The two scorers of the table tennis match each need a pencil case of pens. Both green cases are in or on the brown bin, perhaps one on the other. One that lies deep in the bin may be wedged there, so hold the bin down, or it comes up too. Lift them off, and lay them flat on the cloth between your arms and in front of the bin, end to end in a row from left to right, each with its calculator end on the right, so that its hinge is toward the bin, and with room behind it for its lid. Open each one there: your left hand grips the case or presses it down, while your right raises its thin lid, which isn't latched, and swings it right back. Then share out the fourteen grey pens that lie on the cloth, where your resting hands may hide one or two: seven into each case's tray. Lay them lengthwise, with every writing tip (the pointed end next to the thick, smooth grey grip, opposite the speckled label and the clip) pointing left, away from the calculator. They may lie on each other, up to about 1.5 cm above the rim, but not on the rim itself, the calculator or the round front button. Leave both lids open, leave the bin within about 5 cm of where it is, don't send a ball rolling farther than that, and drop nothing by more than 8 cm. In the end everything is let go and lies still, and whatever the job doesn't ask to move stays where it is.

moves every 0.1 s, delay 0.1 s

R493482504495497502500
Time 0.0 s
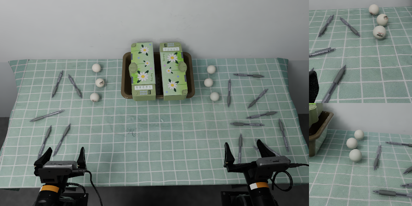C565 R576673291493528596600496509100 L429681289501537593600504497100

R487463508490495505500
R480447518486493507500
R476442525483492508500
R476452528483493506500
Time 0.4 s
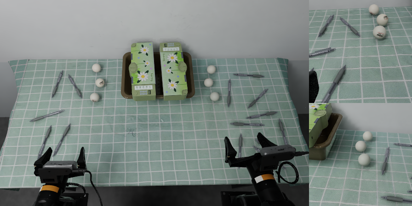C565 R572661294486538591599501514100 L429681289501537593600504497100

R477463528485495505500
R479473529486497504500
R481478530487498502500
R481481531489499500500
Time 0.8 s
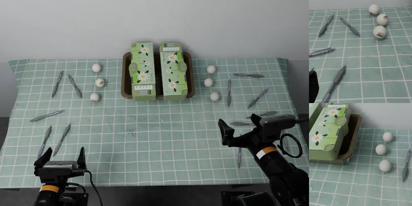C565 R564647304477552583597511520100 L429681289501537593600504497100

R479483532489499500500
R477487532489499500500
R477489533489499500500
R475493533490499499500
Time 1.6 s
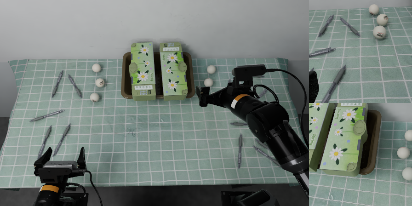C565 R547641326474570567597517519100 L429681289501537593600504497100

R471506530492501497500
R470509528492501497500
R470511528492501497500
R470513526493501497500
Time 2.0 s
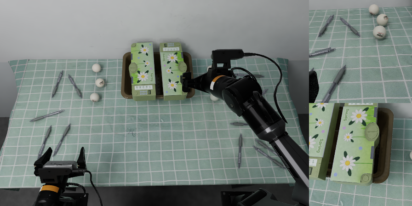C565 R536643335476576560597517517100 L429681289501537593600504497100

R469515524493501497500
R469518522493502497500
R469519521493502496500
R470521519494502496500
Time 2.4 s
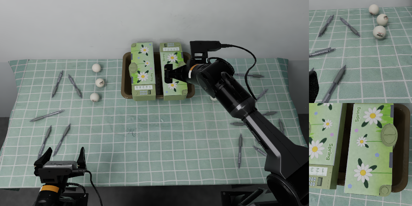C565 R525648343479581554598516514100 L429681289501537593600504497100

R470523518494502496500
R470525515495502496500
R470526514495503496500
R472526511495503496500
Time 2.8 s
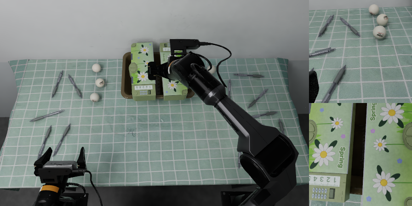C565 R514656349482585549598514511100 L429681289501537593600504497100

R474526510496503496500
R478523507497502496500
R481521506497502496500
R485517504498502496500
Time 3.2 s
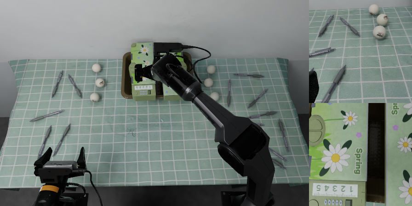C565 R504665352486588545599511509100 L429681289501537593600504497100

R488514503498502497500
R491512502499502497500
R493510502499501497500
R495509502
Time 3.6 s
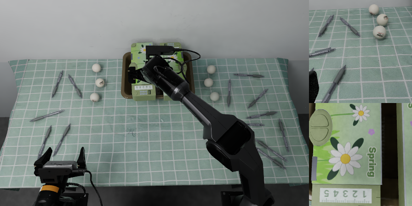C565 R499670352489589543599509507100 L429681289501537593600504497100

R496508502
R498505501
R497504501500501498500
R497505502
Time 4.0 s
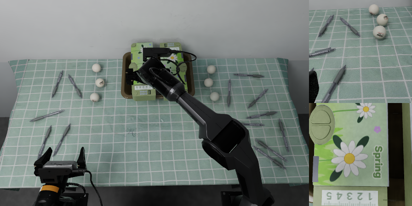C565 R498673352490590543599508506100 L429681289501537593600504497100

R498504501
R498505501
R497505501499501498500
R498504501
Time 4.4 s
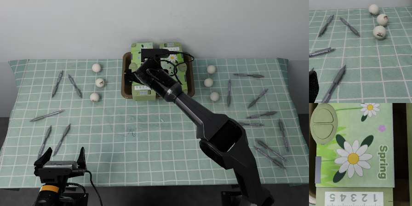C565 R496674352491590542600508506100 L429681289501537593600504497100

R500502500
R502501500
hold
hold
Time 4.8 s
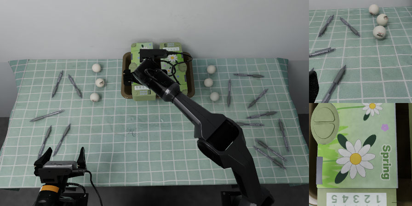C565 R496675352491590542600507505100 L429681289501537593600504497100

hold
R500503505499500501500
R498506510498499504500
R497511510498499504500
R498514509499499503500
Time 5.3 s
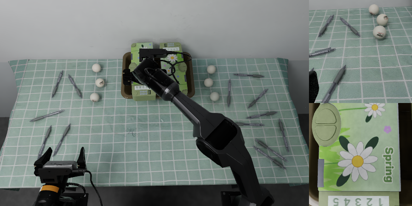C565 R495676353490591541600508505100 L429681289501537593600504497100

R497514510
R495513509
R496514508
R497513509
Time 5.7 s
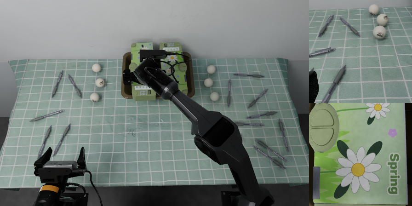C565 R494681355490591540599509506100 L429681289501537593600504497100

R497511510
R497510510
R498507509
R497505508
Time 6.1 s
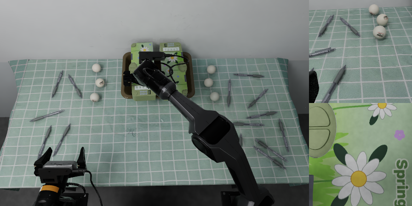C565 R494685357490591539599509506100 L429681289501537593600504497100

R498501506
R498499505
R498498504
R499498504
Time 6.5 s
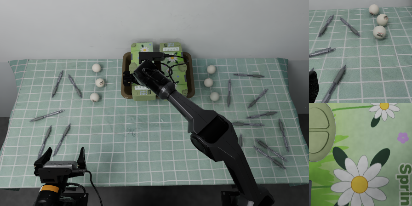C565 R494686358490591540599509506100 L429681289501537593600504497100

R499499504501500502470
R499499504501500502470
R499499503500500502480
R499499503500500501480
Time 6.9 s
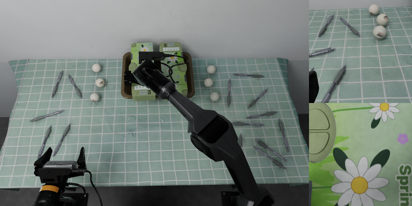C565 R494686358489591540599509506091 L429681289501537593600504497100

R499500503501500501480
R500493501
R501486499
R501480499
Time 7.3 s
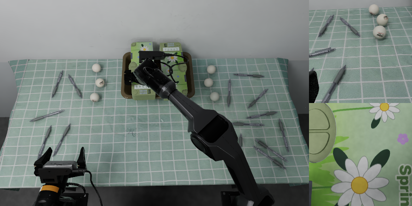C565 R493686359488591540599510506091 L429681289501537593600504497100

R502474498
R502476498
R502482499
R501486499
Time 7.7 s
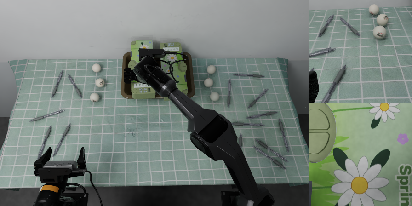C565 R493683359489591539599510505091 L429681289501537593600504497100

R501487499
R501487500
R501488500
R500488500
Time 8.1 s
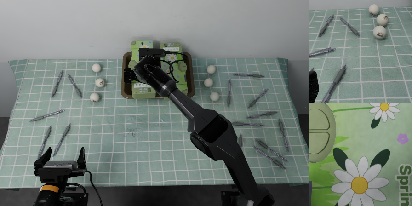C565 R494682358489592539599510505091 L429681289501537593600504497100

R500490500
R500492500
R500495500
hold
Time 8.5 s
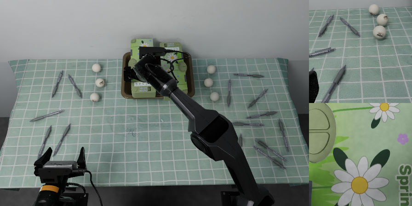C565 R494680358488591540599510505091 L429681289501537593600504497100

hold
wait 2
R500499489500495500490 L504486502497501498500
R500497477500490499490 L509472505495503496500
R499497475500489500490 L510467506495504496500
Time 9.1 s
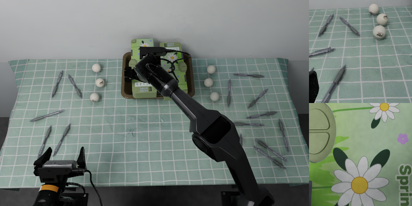C565 R495679357488591539599509507091 L429679289502539592600503497100

R496497475500488501490 L513465509494504495500
R495499474500488502490 L514465512492504494500
R495499473500488502490 L515463514491504494500
R495501479500492502490 L513472511493503495500
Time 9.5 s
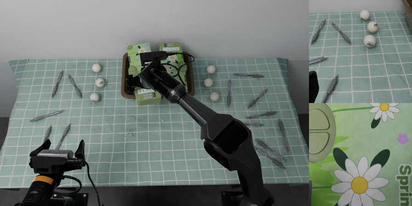C565 R496677349484591538598508520091 L433667292507545589600499493100

R495500478499491502490 L514475513493503495500
R497500474499489502490 L516474517492503495500
R497500472499488501490 L517472519492503496500
R499500466500485501490 L518472522493502497500
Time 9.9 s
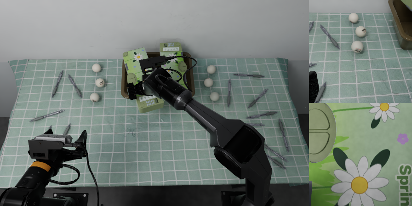C565 R496675341480591535595509531091 L437657297513551585599492489100

R501501461500482502490 L518474524492501497500
R507504459499480502490 L520476526492501497500
R510506460499479502490 L522478527492501497500
R515509462499478501490 L524481527492501497500
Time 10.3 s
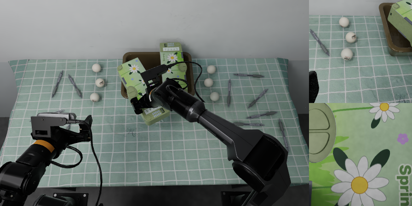C565 R499674329474592530586508550091 L443648305517557580599488488100

R519511465499478501490 L524483528492501498500
R525514471499479502490 L526486528492501498500
R528516475499481502490 L527488529492501498500
R530517479500482502490 L528491528492501499500
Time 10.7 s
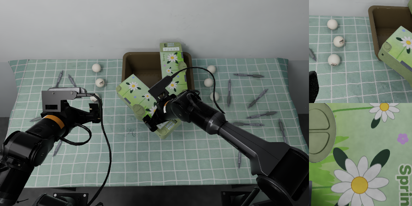C565 R506677317467592521570509571091 L451642314520563575598484488100

R531518482500483502490 L529493528493500499500
R533520485499484502490 L531497528493500500500
R533521486499484502490 L532497527493500499500
R534521486499484502490 L533500526493500499500
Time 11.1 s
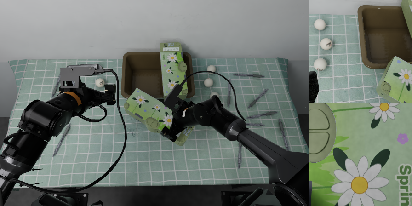C565 R518681311463592513553509584091 L461640324520569569598482489100

R534521485499485502490 L533502525493500500500
R534521484498485502490 L534505524494499500500
R534522482497484501490 L534506523494499500500
R534522480496484501490 L535509521494499500500
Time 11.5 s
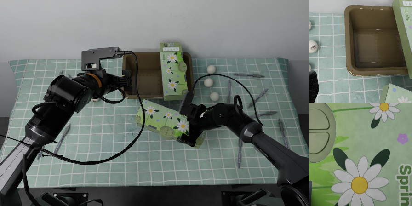C565 R530687308461592508535507593091 L472641333521574564598481490100

R534522479496484501490 L535511520494499501500
R531523479495485502490 L536513518495499501500
R528524479495486502490 L535514517495499501500
R521525481494489503490 L535516516495499501500
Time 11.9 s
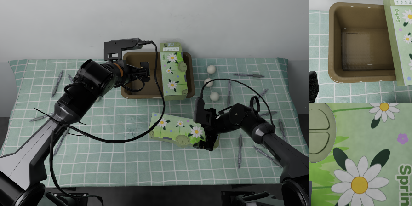C565 R542692305461592502517505598091 L484645340520578560598481492100

R516527482493492503490 L535517514495498501500
R509526484493496503490 L535519512495498501500
R504525486493498503490 L535520510496498501500
R501522489494500503490 L535521509496498501500
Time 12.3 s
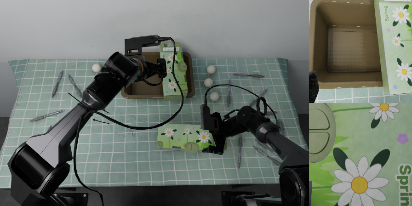C565 R548698302462592497505506600091 L495651345518581556598481495100

R500521491495502503490 L534522508496498501500
R498519491495503503490 L531522506496498501500
R498518491494503502490 L529522504497498502500
R497517491494503502490 L525519502498498502500
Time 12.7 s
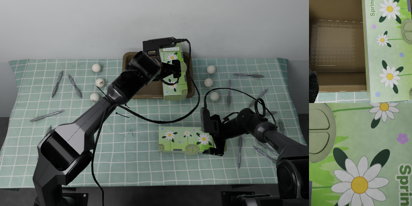C565 R549703302461592496503505600091 L506658348517583553598482497100

R497516490494503502490 L522517500498499501500
R496516489494503503490 L517514500
R496516489493503503490 L514511500498499501500
R496513489493503503490 L512509500
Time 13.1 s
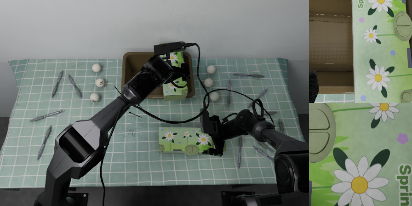C565 R549706302462592497503505600091 L513664349515585551599483499100

R497510489493504502490 L511508499
R497508489494504502490 L509508498
R497508488494504502490 L508507498
R496508488493504503490 L506504499
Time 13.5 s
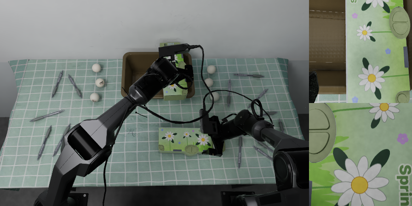C565 R549707302462592497503505600091 L516667349514586550599484500100

R496507488493503503514 L506503500500499500500
R497505491495502502509 L507504500
R498503493496501501507 L507505499
R499503493497500501500 L507506498499499501500
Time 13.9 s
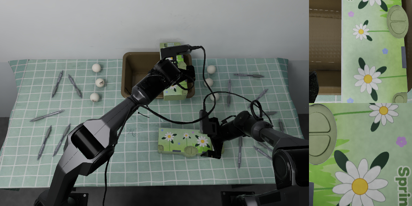C565 R549708301460592495506508600099 L517669349514585550599484500100

R500503495 L505504498
R500502497 L503502498
R500501498 L502500498
L502500499
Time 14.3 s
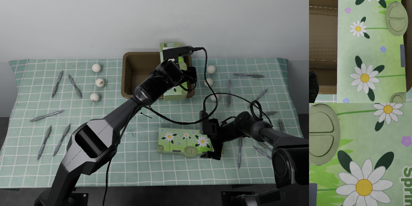C565 R549709300459591494506510599099 L519670349513586549599484501100

hold
hold
hold
hold
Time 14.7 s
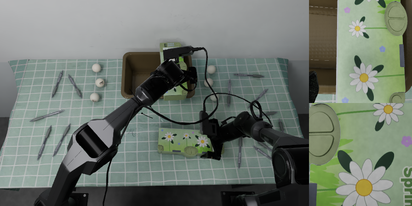C565 R549709300459591493506510599099 L519670349513586549599484501100

hold
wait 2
R502493501 L500505502
R504486503 L500511504499501500500
R505480504 L501516507
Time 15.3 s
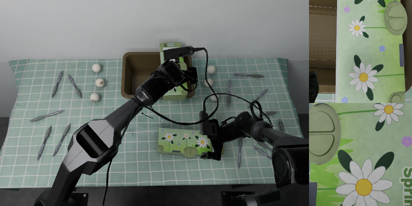C565 R549708299459591492506511599100 L519671349513586549599485501100

R506475508 L502519509
R507470509 L503519510499501499500
R507466509503501499500 L502518511
R507462509503501499500 L502516512
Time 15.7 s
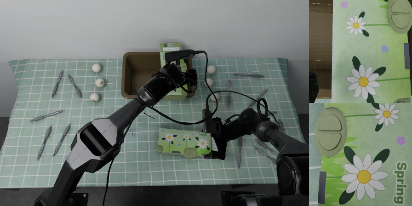C565 R550702299459590490505514599100 L520676350512587548599486501100

R506459509503501499500 L503513512
R504471508503502499500 L504511513
R503483507503502499500 L506510513501501497500
R502491507503502499500 L505509512
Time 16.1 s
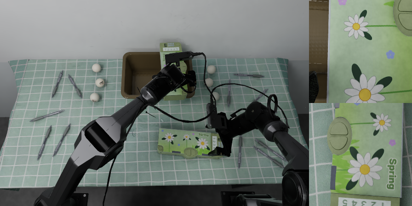C565 R551692299459590489505514599100 L520682353511587547599486502100

R502493509504501499500 L504509511
R502493509504501499500 L503508511
R502494510504501499500 L503508511
R501495508504501499500 L503508511
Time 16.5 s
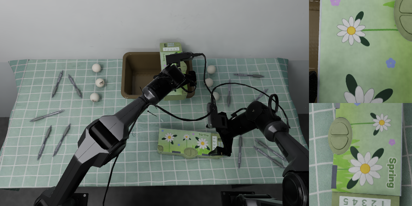C565 R552691299459591490505514599100 L522686355512587547599486502100

R501497505 L503508511
R501499503 L503506510
R501500503 L502503509
R501500502 L501500508
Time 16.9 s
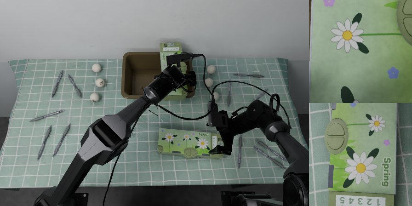C565 R552690300459591492506512599100 L522689357512587547599486502100

R500500502 L501498506
L501498505
L501498504
L500498504500501499470
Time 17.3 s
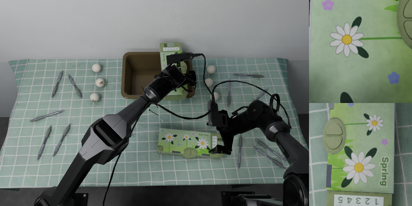C565 R552690301460591493506511599100 L522689358512587547599485501100

L500498504500501499470
L500499502500501499478
L499499501500500500478
L500499501500500500478
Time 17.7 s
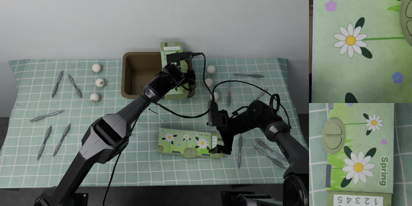C565 R552690301460591493506511599100 L523689358514587547599484500093

L500494500
L500489500
L499487500
L499487500
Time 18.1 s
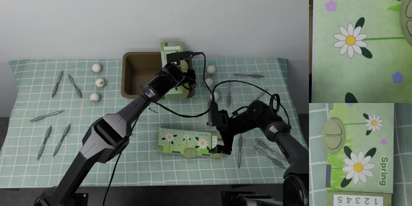C565 R552690301460591493506511599100 L523689358514587547599484500093

L500485500
L500484501
L500481501
L500480501
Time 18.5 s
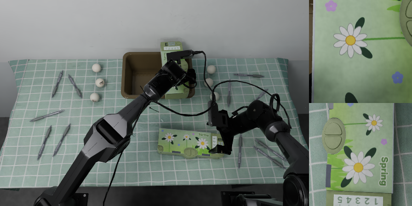C565 R552690301460591493506511599100 L523687358513588545599485501093

L500481501
L500485501
L500488501
L500490501
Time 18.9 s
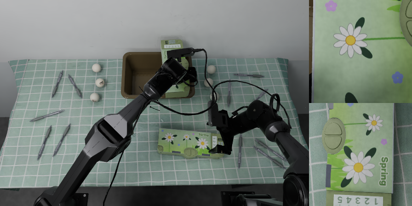C565 R552690301460591493506511599100 L523685358513588545599485501093

L500490501
L500489501
L500490501
L500491501
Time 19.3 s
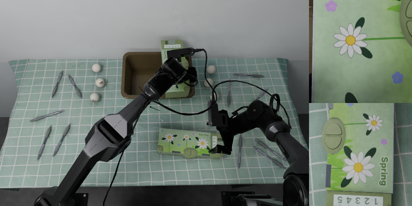C565 R552690301460591493506511599100 L523685358513588545599485501093

L499492501
L500494501
L500496501
hold
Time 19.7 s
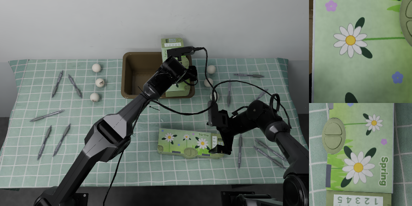C565 R552690301460591493506511599100 L523683358514587546599484500093

hold
L499502500
hold
hold
hold
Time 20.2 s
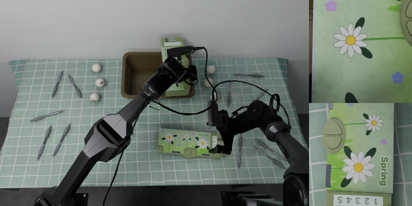C565 R552690301460591493506511599100 L523682358514587547599484500093

hold
hold
hold
hold
